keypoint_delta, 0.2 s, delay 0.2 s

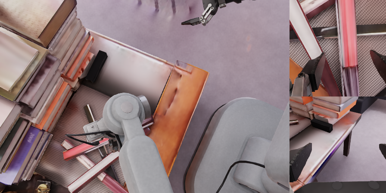R 113 776 476, -91 40 -10, -11 -1 99, 100. L -121 881 71, -22 97 -10, -38 0 92, 65. Camera 965, 0 97 23, 100 0 0

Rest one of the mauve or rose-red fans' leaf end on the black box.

R500500500 L496503505501500493501500502
